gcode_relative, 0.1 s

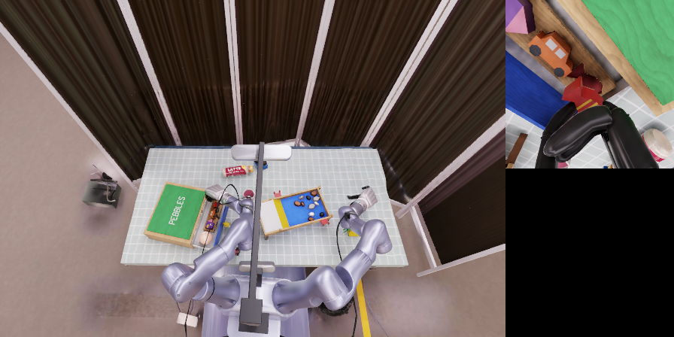R 504 -493 104, 71 44 -55, 52 -85 0, 88, tips -38 77 129, -48 150 137, -43 80 79, -55 82 65, -70 76 55. L 461 212 61, 13 -18 -97, 79 62 -1, 31, tips 26 92 113, 51 114 137, 44 69 83, 55 73 67, 70 70 57. Camera -106 -2 1348, 51 3 -86, 4 -100 -1

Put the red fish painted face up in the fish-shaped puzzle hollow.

T1 G91 G1 X0.0 Y0.0 Z0.0 A0.0 B0.0 C0.0 S94.3
T2 G91 G1 X-0.2 Y0.0 Z-3.1 A0.0 B-0.2 C0.0 S0.0
